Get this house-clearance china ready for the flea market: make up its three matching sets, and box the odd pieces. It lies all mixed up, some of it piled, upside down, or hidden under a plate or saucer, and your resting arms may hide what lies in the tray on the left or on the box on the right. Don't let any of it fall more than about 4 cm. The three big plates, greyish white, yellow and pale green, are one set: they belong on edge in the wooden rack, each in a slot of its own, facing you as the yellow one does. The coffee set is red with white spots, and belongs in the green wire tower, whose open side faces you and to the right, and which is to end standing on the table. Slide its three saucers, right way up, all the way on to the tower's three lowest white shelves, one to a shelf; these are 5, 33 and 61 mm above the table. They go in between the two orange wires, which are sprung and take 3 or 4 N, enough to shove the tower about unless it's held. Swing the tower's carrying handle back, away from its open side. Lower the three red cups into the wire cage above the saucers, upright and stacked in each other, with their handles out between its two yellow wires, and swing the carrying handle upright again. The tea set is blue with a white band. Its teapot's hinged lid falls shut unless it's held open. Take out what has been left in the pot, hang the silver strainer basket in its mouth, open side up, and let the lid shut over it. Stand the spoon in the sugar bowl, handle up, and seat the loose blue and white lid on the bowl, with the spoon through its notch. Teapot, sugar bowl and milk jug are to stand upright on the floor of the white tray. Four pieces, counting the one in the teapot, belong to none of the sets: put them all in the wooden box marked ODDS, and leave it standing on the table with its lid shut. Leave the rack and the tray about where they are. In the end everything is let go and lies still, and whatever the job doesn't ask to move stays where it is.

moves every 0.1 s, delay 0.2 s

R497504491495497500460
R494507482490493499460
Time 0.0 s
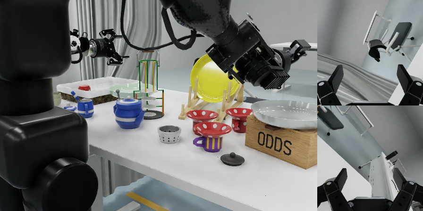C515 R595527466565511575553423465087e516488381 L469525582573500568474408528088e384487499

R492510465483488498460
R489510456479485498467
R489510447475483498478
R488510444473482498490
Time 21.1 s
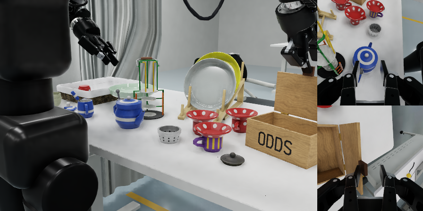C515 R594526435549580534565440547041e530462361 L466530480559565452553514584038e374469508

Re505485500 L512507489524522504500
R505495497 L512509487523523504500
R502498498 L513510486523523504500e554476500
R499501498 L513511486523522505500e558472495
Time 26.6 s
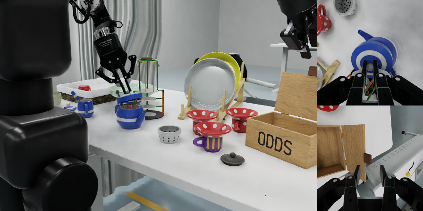C515 R592517434546582533566443549041e533445360 L477551473542589480591459510013e415448509

L493496508488499490500
L493497508488499490500
L494498510488498490500
L494498509488498490500
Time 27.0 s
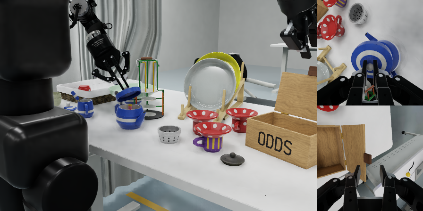C515 R592517434546582533566443549041e533445360 L475548474555576465584448518013e403451513

L494499509489498490500
L494499509489499490500
L494499509488499490500
L494500509488498491500
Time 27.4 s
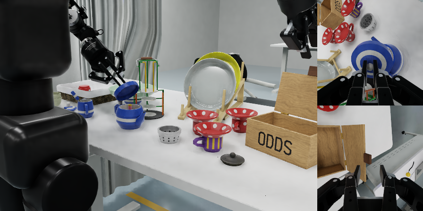C515 R592517434546582533566443549041e533445360 L474546476565560454575440528013e394455514

L494501509488498491500
L494501508488499490500
L495501506489499491500
L496502504490499492500
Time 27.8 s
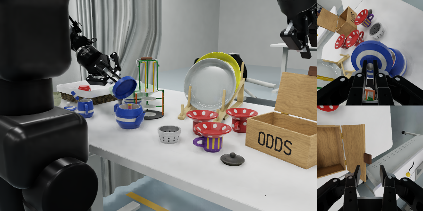C515 R592517434546582533566443549041e533445360 L472545479573541445565435539013e390463512

L498502502495500495500
L500503500
L502500499
hold
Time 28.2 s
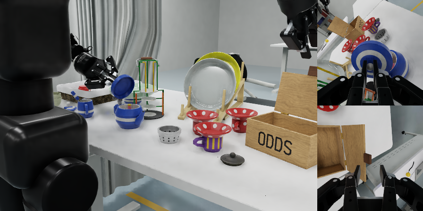C515 R592517434546582533566443549041e533445360 L470545480577528442559434546013e389470510

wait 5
R488504504500499502495
R476509508500498505495
R458514515499496508494
R447517520499495510500
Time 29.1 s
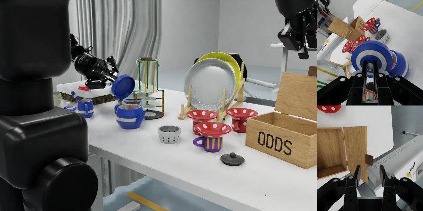C515 R589518434545583533567444549039e533445361 L471545480577528442559434546013e389471510

R437521525499493512500e503499512
R436522524499493512500e504499516
R437517527499492511500
R436517527500492511500
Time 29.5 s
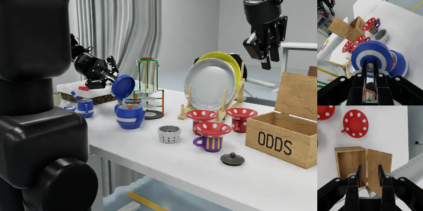C515 R568526441530590533572456554035e533446363 L471545480577528442559434546013e389471510

R434520526499493512500
R434521525499493513500e503510527
R433520526500492513500e502509531
R435518526500492511500
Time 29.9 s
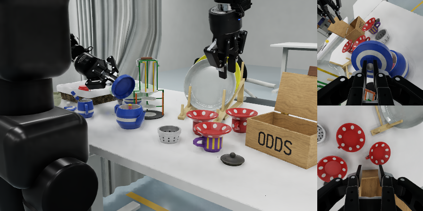C515 R543534450512594533573469561034e534450371 L471545480577528442559434546013e389471510

R434519526499492511500
R432521525499493512500
R433520525499493513500e492517538
R432520524499493513500e489515541
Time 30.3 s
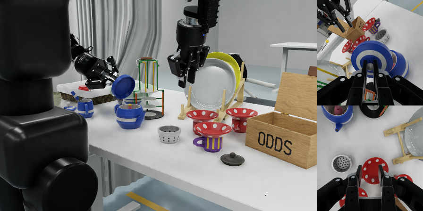C515 R517542459494594532571482568034e534456383 L471545480577528442559434546013e389471510

R440517524500493510500
R442516522500493510500
R455513515499495508500
R467509510499497506500e490504523
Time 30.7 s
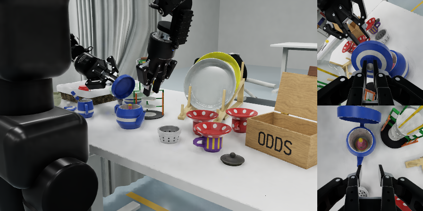C515 R495549467478593530568493573034e530462395 L471545480577528442559434546013e389471510

R482507507500498503500e494497517
R493505507
R497502505
R497500502
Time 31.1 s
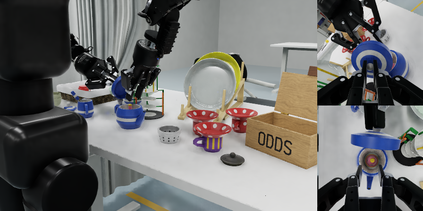C515 R482554471468591528565500576034e526465403 L471545480577528442559434546013e389471510

R498500501
hold
R498499501
R498499501
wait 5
R497508503
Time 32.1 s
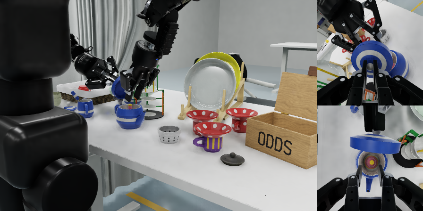C515 R481554472468591528565499576034e525466405 L471545480577528442559434546013e389471510

R495516505
R493520505
R493519505
R496511503500500500465
R498504500500500500465e498498504
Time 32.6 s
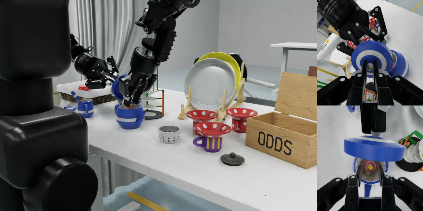C515 R480559474468591528564499576034e523468407 L471545480577528442559434546013e389471510

R500501500500500500478e500496503
R501501500499500500490
R501501499499500500490
R501501499500500500490
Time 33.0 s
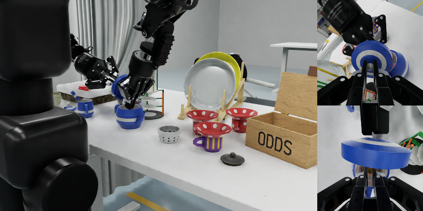C515 R478561475468590528564499577010e521469409 L471545480577528442559434546013e389471510

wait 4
R502489500
R504476501
R504461503
R504455501
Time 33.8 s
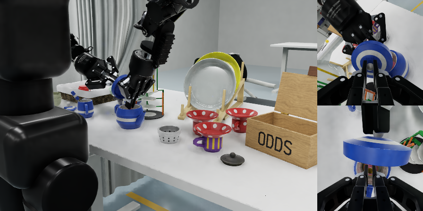C515 R479559474468591527564500577010e522467408 L471545480577528442559434546013e389471510

R508458497501502500490
R513464494501503499490e514467490
R526479486501510499490e515472480
R538490482501516499490
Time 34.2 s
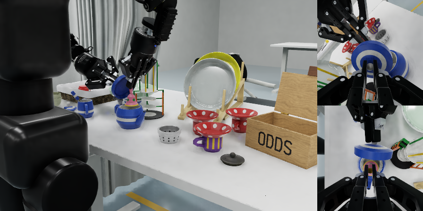C515 R480546473468591527565500576010e527460405 L471545480577528442559434546013e389471510

R551498474500522500490
R557498471500526500490
R562498468500528499490e509485452
R562498468500528500490e505482457
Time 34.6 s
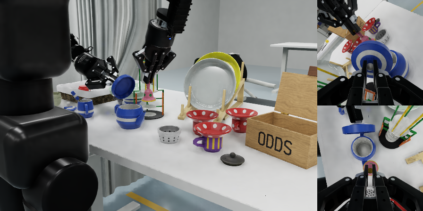C515 R496540465476591535582500557010e533452392 L471545480577528442559434546013e389471510

R563497469501528499490
R563497469501529499490
R561497468500529500490
R562497469500529500490
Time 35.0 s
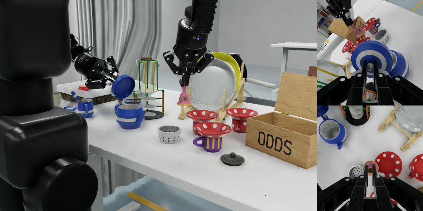C515 R521540452492590542598499521010e535447374 L471545480577528442559434546013e389471510

R564497469500528499490
R563497469500528499490
R563496470501528499490
R562496470501528499490
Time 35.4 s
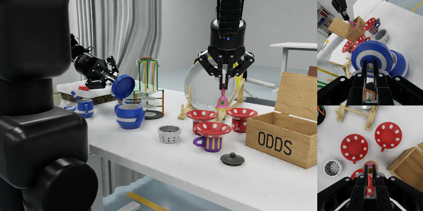C515 R546540439508591541598500480010e534444363 L471545480577528442559434546013e389471510

R555497473500525499490
R548497477500521499490
R535497484500515499490
R526497489501511499490
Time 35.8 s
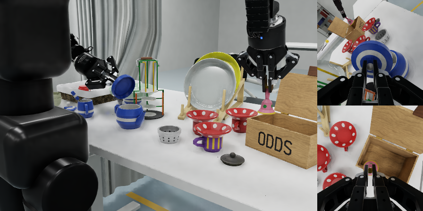C515 R569539427523591535584499446010e532443359 L471545480577528442559434546013e389471510

R511509496501506500490e502502508
R503521500e503507511
R498526505
R498528505
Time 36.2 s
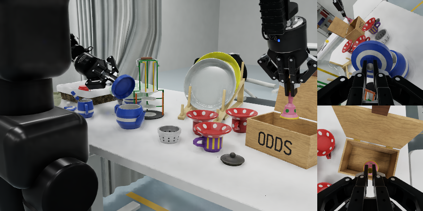C515 R578541421529590531575499434010e533444360 L471545480577528442559434546013e389471510

R497530502
R497530503
R498527503
R498524503
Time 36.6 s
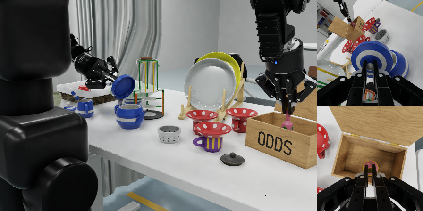C515 R578552422529590532575499434010e533450365 L471545480577528442559434546013e389471510

R498518503
R498513502
R499506503501499500514
R499502503500499500511
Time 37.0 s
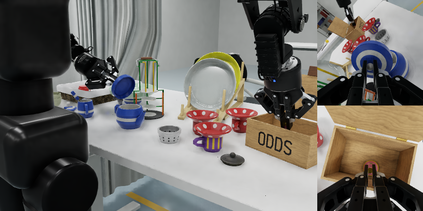C515 R578560422529590532576499434010e533456368 L471545480577528442559434546013e389471510

R499500503500500500509
R499500503
R499499504
R499499504
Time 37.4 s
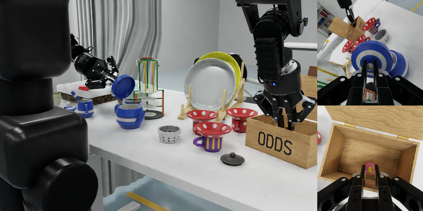C515 R578562421529591531576498435020e533457369 L471545480577528442559434546013e389471510

R500499503
R500499502
hold
hold
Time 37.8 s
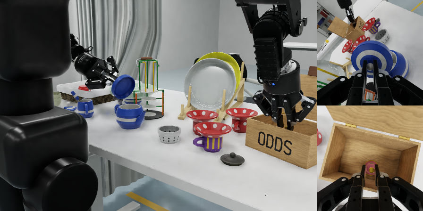C515 R578562422528591531576499435020e533457368 L471545480577528442559434546013e389471510

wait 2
R498487498
R496473495
R493468492500496500540
R488471491499493499540
R478487497498484499540
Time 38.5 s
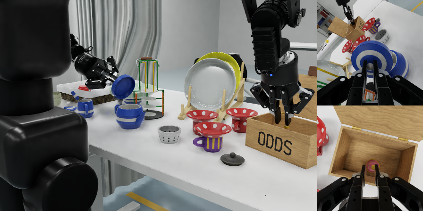C515 R575555422527591532577500436026e533453366 L471545480577528442559434546013e389471510

R470500505497475499532
R465506510497470500521
R464505513497469499510
R463506514496468499500
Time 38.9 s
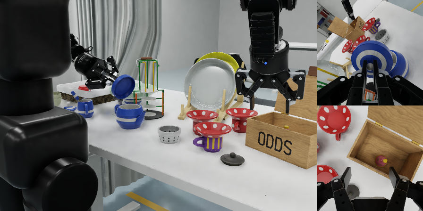C515 R565551423519591536591497460078e533447362 L471545480577528442559434546013e389471510

R462506515496468500500
R463506516497468500500
R463506515497467499500
R463506515497467499500
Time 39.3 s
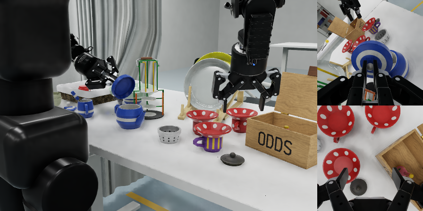C515 R552553428505593537600495499084e534447365 L471545480577528442559434546013e389471510

R463506515497468500500e502507521
R463506515496468499500e501507524
R463507515496468499500
R462506516497467500500
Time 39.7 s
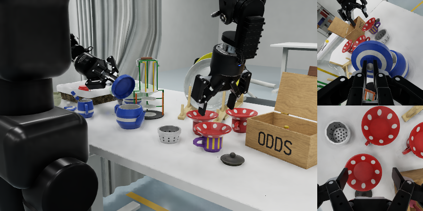C515 R535556435488595530586495550084e535448374 L471545480577528442559434546013e389471510

R464506515497467499500
R466506514497469499500
R467506513497471499500
R476505510497479499500
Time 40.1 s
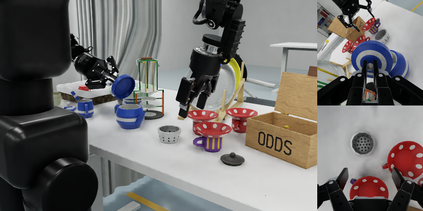C515 R519558440478596518554497584084e534450387 L471545480577528442559434546013e389471510

R483503507498485499500e492495529
R492506501499492499500e494495521
R496509500
R499507498
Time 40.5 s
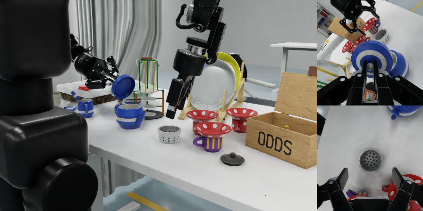C515 R510560443475596508530499595084e532450398 L471545480577528442559434546013e389471510

R499504497
R501502498
R501502498
R501501498
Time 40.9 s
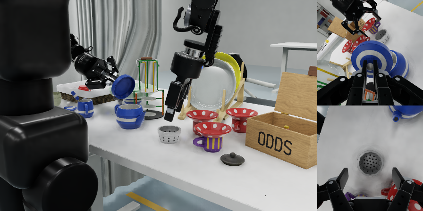C515 R509562443475597508528499596084e531451400 L471545480577528442559434546013e389471510

R501501498
R501501498
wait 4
R498509501
R497517502
R494520502
R493519502
R495512501500500501460
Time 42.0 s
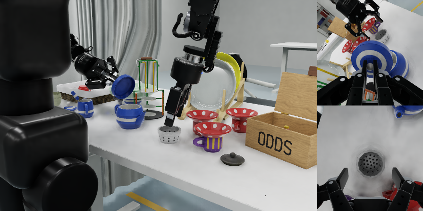C515 R509566443476597508529499596084e530454401 L471545480577528442559434546013e389471510

R497504500500500501460e497500507
R499500500500500500460e498497506
R499500501500499500460
R499500501500500500460
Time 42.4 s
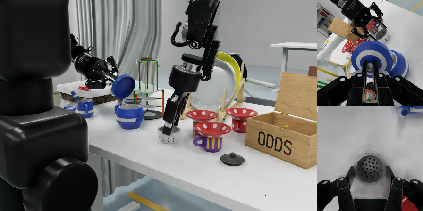C515 R507570443475596508529500596062e529457403 L471545480577528442559434546013e389471510

R499500501500500500460
hold
hold
hold
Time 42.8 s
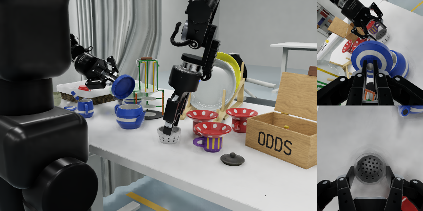C515 R508570443475597508529500596062e528456404 L471545480577528442559434546013e389471510

hold
R500493502
R502488504
R500476507500502500490
R496467510501504500490
R484459522501507500490
R477457530501511500490e496469513
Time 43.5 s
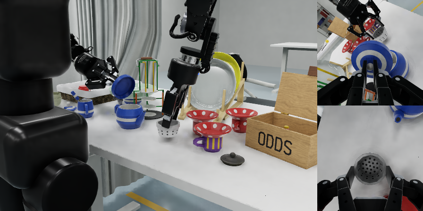C515 R506564445475597508530500595062e529452404 L471545480577528442559434546013e389471510

R464470541501513500490e489484524
R459486545500514499490
R453495545501514500490
R456500542501514500490
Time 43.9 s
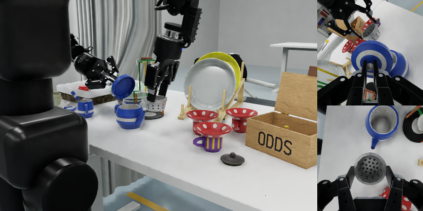C515 R499552455478597512545500589062e528443408 L471545480577528442559434546013e389471510

R465507531500511501490
R474512522500507501490
R488519510500504500490e484511516
R494524504e487510512
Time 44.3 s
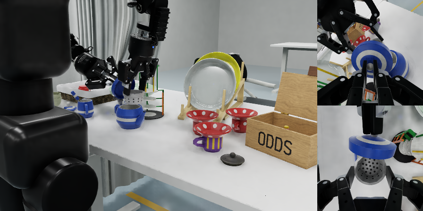C515 R482552473481597517563499578062e520451419 L471545480577528442559434546013e389471510

R500520501
R499513501
R500506500500500501514
R500502500500500501514
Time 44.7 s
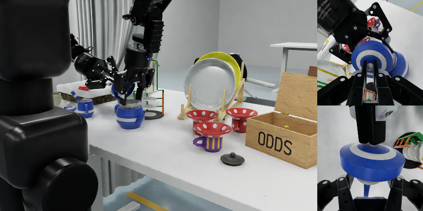C515 R479559475481597517565499576062e515455423 L471545480577528442559434546013e389471510

R501500500500500500512
hold
hold
hold
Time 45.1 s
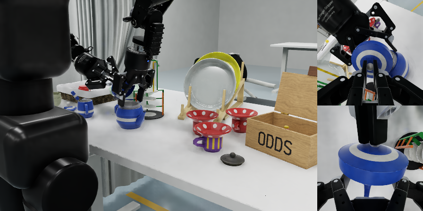C515 R479560475480596517565500576075e515456423 L471545480577528442559434546013e389471510

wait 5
R503490501
R506479501
R509470498
R511468493
R519473485 L502500498504500504500
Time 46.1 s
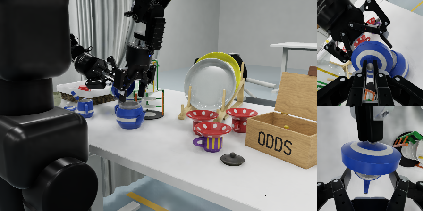C515 R481556474480597517564500577075e517452422 L471545480577528442559434546013e389470510

R526478480e515469482 L505501496508500508500
R524486480e511474486 L506501495511500510500
R518491485 L506502495512500511500
R507496492 L504502495512501511500
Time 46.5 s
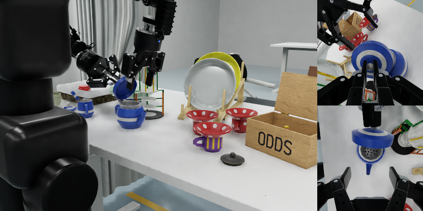C515 R488546467480597517564500577075e523443416 L472546479575537445563435542013e390466511

R503498498 L504501495512501510500e504484503
L504501495512501510500e506486502
Re495493506 L504501495512500510500
Re495492507 L505501494512501510500
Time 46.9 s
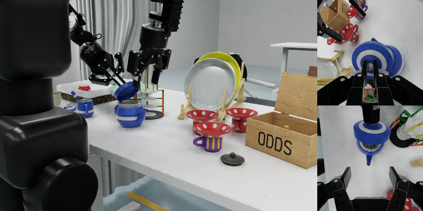C515 R491545464481597517565500576075e524439414 L474547477567557453573440531013e393458513

R499499502 L505501493511501510500
L505502493511501510500
L505503492511501510500
L505503492511502510500
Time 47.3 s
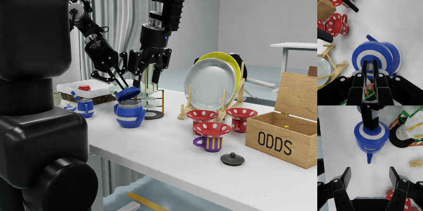C515 R491544465481597517565499576075e523437415 L475549477559572463581446523013e398453513

L505503492512502510500
Re496494505 L505503492512502510500
Re495494505 L506504491511502509500
L506504492511501509500
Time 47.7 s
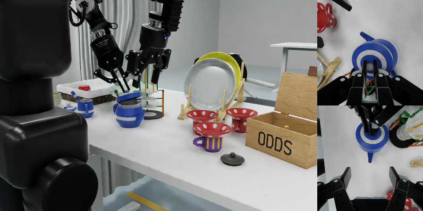C515 R491545465480597517565500576075e523437415 L476551476546586476589456515013e409450511

L506504494511501510500
L506504494511501509500
L505505495511501509500
L504505495510501508500
